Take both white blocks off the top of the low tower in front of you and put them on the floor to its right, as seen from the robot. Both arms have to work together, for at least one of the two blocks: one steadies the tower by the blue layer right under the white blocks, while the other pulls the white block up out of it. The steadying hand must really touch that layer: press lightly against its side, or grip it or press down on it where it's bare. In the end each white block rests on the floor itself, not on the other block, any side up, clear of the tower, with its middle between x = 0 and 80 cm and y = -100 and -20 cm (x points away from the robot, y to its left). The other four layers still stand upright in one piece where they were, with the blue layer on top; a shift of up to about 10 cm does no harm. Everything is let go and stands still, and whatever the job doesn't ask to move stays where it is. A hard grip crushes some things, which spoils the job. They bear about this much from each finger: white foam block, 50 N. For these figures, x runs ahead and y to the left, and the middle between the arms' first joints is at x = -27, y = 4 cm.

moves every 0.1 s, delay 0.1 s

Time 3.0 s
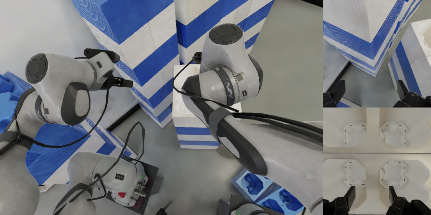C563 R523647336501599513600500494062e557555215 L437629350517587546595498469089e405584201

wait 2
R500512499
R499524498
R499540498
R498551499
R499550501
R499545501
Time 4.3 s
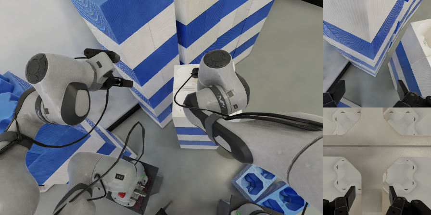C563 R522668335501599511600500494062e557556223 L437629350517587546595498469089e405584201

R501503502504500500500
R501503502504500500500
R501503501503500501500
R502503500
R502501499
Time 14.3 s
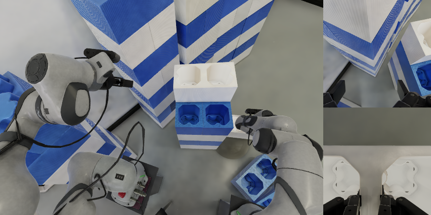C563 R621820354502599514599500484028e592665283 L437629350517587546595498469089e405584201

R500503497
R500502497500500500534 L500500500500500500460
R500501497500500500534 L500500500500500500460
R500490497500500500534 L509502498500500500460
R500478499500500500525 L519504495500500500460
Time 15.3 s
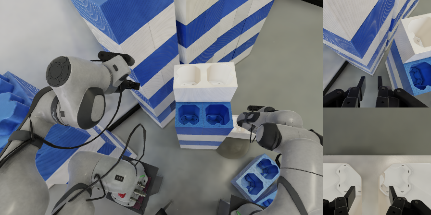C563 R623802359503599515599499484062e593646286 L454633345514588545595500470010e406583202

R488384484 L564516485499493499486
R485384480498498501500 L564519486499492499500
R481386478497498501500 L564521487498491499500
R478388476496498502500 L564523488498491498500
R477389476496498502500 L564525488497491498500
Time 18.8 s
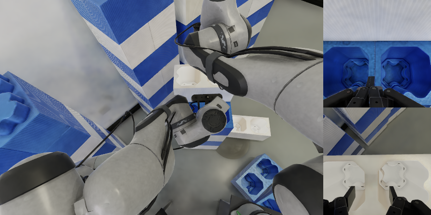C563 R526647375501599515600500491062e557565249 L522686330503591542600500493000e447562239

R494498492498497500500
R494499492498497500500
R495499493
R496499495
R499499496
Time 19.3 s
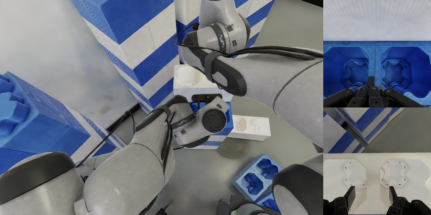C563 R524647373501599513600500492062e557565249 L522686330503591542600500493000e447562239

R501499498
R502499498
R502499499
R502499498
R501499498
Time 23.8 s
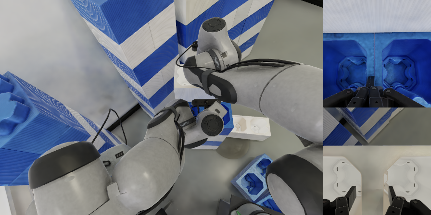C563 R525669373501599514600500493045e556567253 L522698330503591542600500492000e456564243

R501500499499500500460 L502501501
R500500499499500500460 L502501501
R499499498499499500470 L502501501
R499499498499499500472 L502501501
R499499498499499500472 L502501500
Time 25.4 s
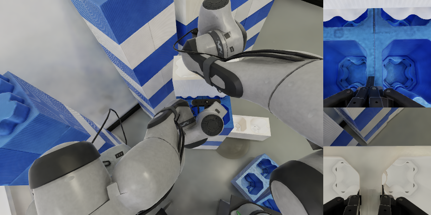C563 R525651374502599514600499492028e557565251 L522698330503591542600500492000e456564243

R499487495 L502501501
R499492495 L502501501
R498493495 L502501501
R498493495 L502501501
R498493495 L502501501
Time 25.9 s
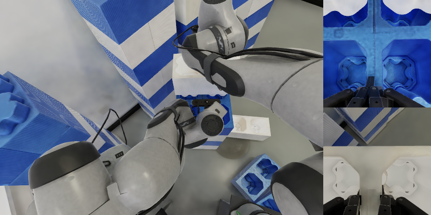C563 R525649374502599514600499493028e557565250 L522698330503591542600500492000e456564243

R499494495 L502501501
R499497496 L502501501
R500500497 L502501501
R501502498 L502501501
R501503498 L502501501
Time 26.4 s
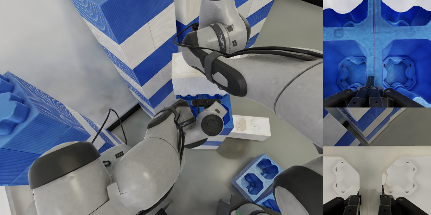C563 R524647373501599514600500494028e557564249 L522698330503591542600500492000e456564243

R501503499 L502501501
R501502500 L502501501
L502501501
L502501501
L502501501
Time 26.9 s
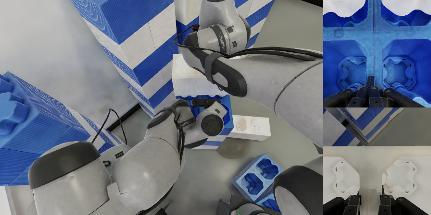C563 R525648372501599513600500493028e557564249 L522698330503591542600500492000e456564243

L502501501
R512500500 L502494501
R526500499 L502486501
R551500498 L502473500
R570500497 L501463498
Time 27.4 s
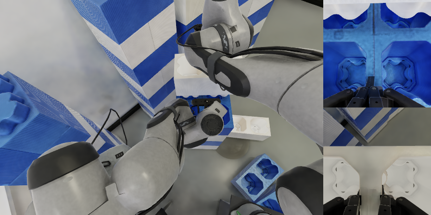C563 R530648372501599512600500494028e559563247 L523695331504590543600499493000e453564242

R584500496 L498455495
R590500495 L496451494
R589500494 L493449492
R587500493 L491447492
R585500494 L488446490
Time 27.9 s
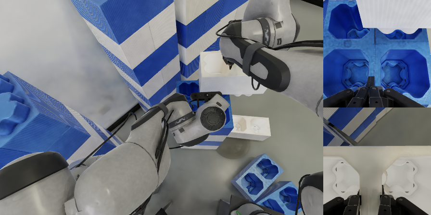C563 R564648370501599512600500493028e566561243 L522680330504591541600498494000e442561237

R585500495 L486446489
R586500496502501500490 L485451488
R586501497502503500490 L485456488
R586506495502505500490 L487465489
R585511494501506499490 L488472490
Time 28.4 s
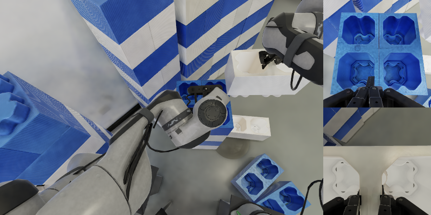C563 R601648365501599513599501489028e572561242 L518664327504590543600499494000e432563227

R582521491501508499490 L491481492
R580530489501509499490 L493488493
R576541484501510499490 L495493494
R573548480501510499490 L496496494498501501500
R567555476501511499490 L496497494497501501500
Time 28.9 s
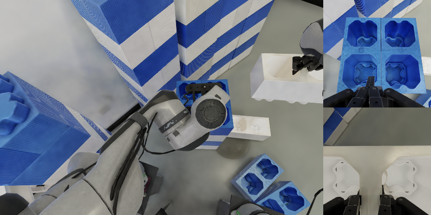C563 R627657357502599513598501479028e578562243 L517661327503590544600499494000e430565223

R563558473501512499490 L497496495
R557562470500513499490 L498497496
R553565469500513499490 L500497498
R549567467500513499490
R547569466501513499490
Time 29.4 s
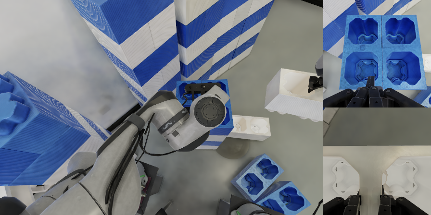C563 R648679343504599512593501462028e584565246 L516659326503591542600500493000e429565222

R545570464501514498490
R545571463500514498490
R544571463500514498490
R544572464500514498490
R545572464500514498490
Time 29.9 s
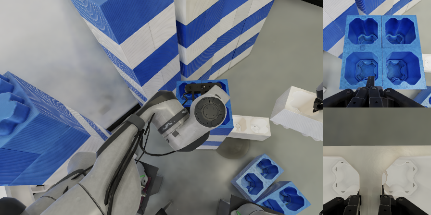C563 R663704327505599511584502446028e592571252 L516659325503591542600500493000e429565222

R546573463500514498490
R546574464500514498490
R545574465500513498490
R544576468500513498490
R545578471500512498490
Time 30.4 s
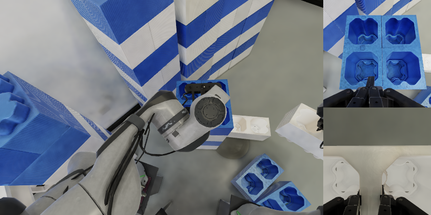C563 R677730309508599509572501431028e605583258 L516659325503591542600500493000e429565222

R544581475500512498490
R544585477500511498490
R541589480501510498490
R539592483501510498490
R536595486501509498490
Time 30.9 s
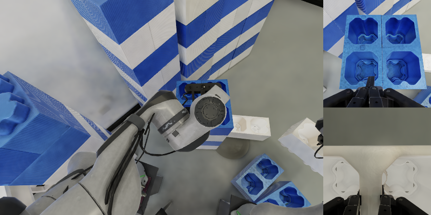C563 R688757296509599507560501420028e620603261 L516660325503591542600500493000e429565222

R534597488501509497490
R530599493501508497490
R527601496501507497490
R522601501501505497490
R520601504501503496490
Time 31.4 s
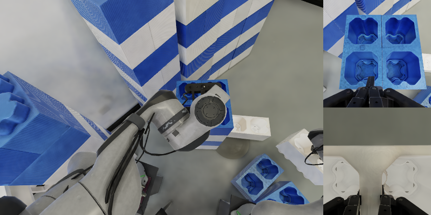C563 R695789289508599506552501415028e630630260 L516660326503591542600500493000e429565222

R517590507501502496490
R514580508501501496490
R513562508501500496490
R512548507501499497490
R511536506
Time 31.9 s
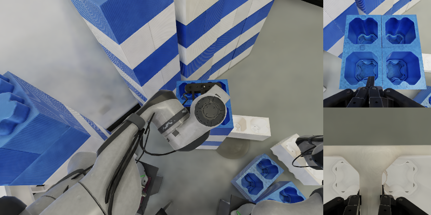C563 R696813290510599507550501413028e629655259 L516660326503591542600500493000e429565222

R510530505
R507522503
R505517502
R504513501
R502511500497498500490
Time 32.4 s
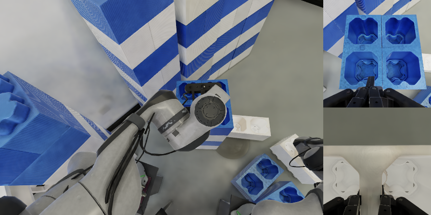C563 R698818291512599509550502413028e628664257 L516660326503591542600500493000e429565222

R502510499497498500490
R501510498497498500490
R501509498498498499490
R500506500
R499504501
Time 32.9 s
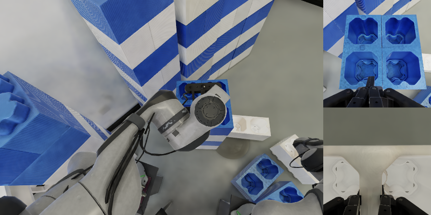C563 R699820291511599508551501414028e627666256 L516660326503591542600500493000e429565222

R498503500
R498503500
R498503500
R498503500
R497503499
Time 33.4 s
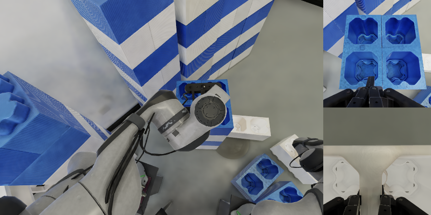C563 R699820291512599507551500414028e627667256 L516660326503591542600500493000e429565222

R497503499
R497503499
R497501499499500500540 L500500500501500500540
R497500499499500500540 L500501500501500500540
R497491499499500500540 L500500500501500500540
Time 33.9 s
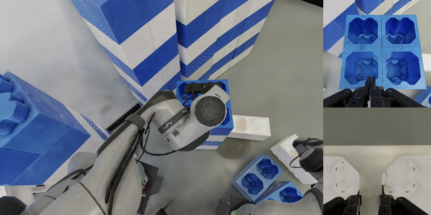C563 R699820291512599507551500414037e627666256 L516660325503591542600500493014e429565222

R497482499500500500540 L499500501501500500540
R498463499500501500540 L499500501501500500540
R497446498500501500533 L499500501501500500540
R495426498500500501524 L499500501501500500540
R490413497500500501515 L499500501500500500537
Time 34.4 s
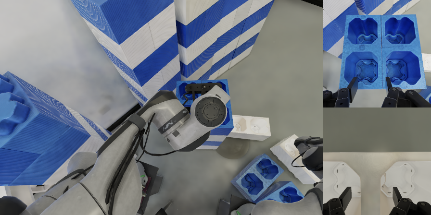C563 R703810292514599507550499414086e629656258 L516660326503591542600500493066e429565222

R485413496500499502505 L499500500500500500528
R480417495 L499500500500500500518
R476433494500498502500 L499500500500500500509
R474447493500498502500
R474465493500498502500
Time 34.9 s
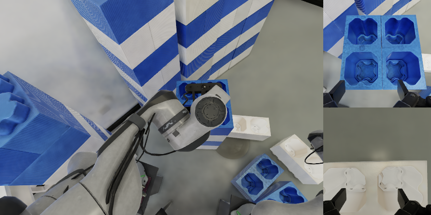C563 R705789292513599507549499413088e631637260 L516660326503591542600500493089e429565222

R476477494
R479485495
R482488497
R484489498
R485490498
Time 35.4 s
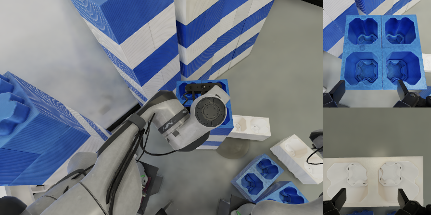C563 R702784293513599507551499414088e631630261 L516660326503591542600500493089e429565222

R485494494
R486499491
R489504490
R494506492
R498505496
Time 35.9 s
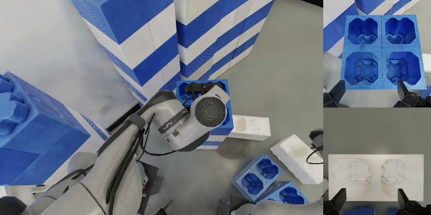C563 R698782291512599507552500414088e630626260 L516660326503591542600500493089e429565222

R501504499
R503502502
R504502502
R503502503
R503502503
R503502503
R503502502
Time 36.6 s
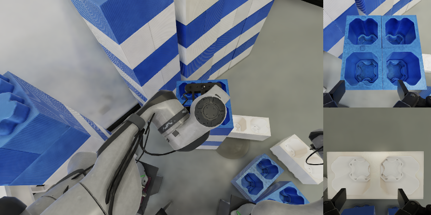C563 R698783291512599507551500414088e631626260 L516660326503591542600500493089e429565222

R502503501
R501503500
R501503499
R501503499
R501502499
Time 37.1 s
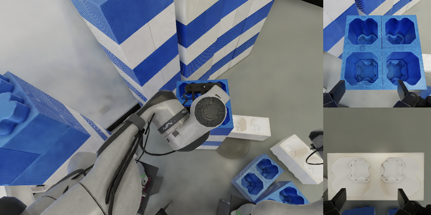C563 R699783291512599507551500414088e631627260 L516660326503591542600500493089e429565222

hold
hold
hold
hold
hold
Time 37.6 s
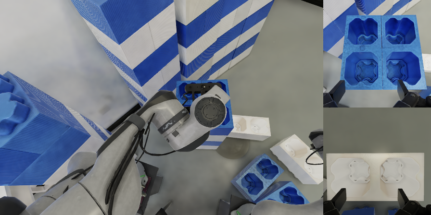C563 R699783291512599507551500414088e631627260 L516660326503591542600500493089e429565222

hold
hold
hold
hold
hold
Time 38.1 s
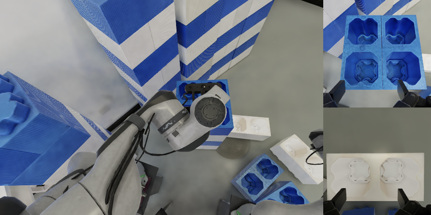C563 R699783291512599507551500414088e631627260 L516660326503591542600500493089e429565222

hold
hold
hold
hold
hold
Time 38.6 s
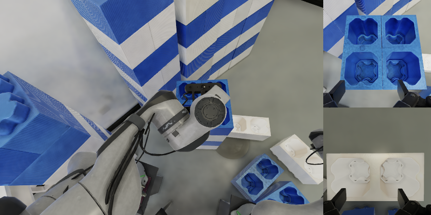C563 R699783291512599507551500414088e631627260 L516660326503591542600500493089e429565222

done
